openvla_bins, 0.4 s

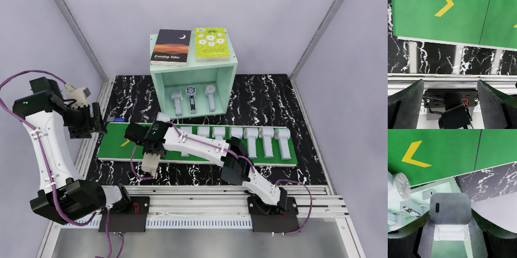R -152 38 800, -16 16 97, -97 -20 -13, 37. L -356 15 681, 12 9 99, 98 -18 -10, 63. Camera 853, -1 -51 -86

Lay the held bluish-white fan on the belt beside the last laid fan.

122 138 144 136 131 119 0 124 129 121 136 120 145 188
